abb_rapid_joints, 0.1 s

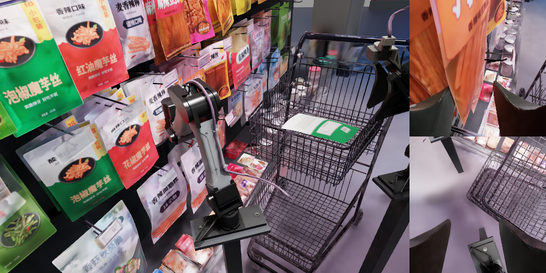R joints 101 55 81 -70 23 21, 14 -96 1058, 26 72 -65, 94 -34 0, 59. L joints 18 106 46 58 46 0, 475 335 899, 88 -47 -2, -47 -88 3, 45. Camera -478 394 1431, 81 -8 -58, -18 -98 -12
T_ROB_R: MoveAbsJ [100.9,55.4,80.7,-70.1,23.1,21.3], vmax, fine, tool0;
T_ROB_R: g_MoveTo 58.7;
T_ROB_L: MoveAbsJ [17.7,106.2,46.2,58.2,45.8,0.0], vmax, fine, tool0;
T_ROB_L: g_MoveTo 44.5;

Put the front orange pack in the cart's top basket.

T_ROB_R: g_MoveTo 60.4;
T_ROB_L: MoveAbsJ [17.7,106.4,46.7,58.0,47.3,0.0], vmax, fine, tool0;
T_ROB_L: g_MoveTo 40.0;
